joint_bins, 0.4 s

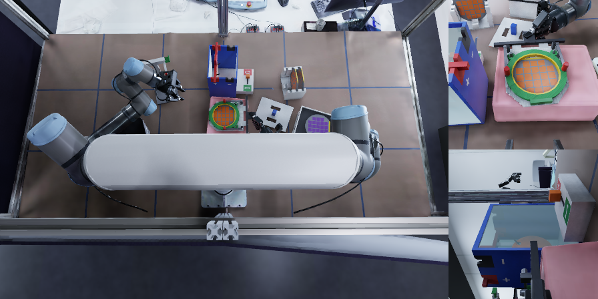R joints 4 -79 106 -165 -35 273, 385 -165 116, 83 55 0, 0 0 -100, 14. L joints -54 -109 -110 -125 -146 19, 434 204 302, -7 -57 -82, -99 11 1, 42. Camera -141 -15 1607, 21 1 -98, -1 -100 -1

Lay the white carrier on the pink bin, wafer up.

128 128 127 129 128 128 0 128 128 128 128 128 128 122
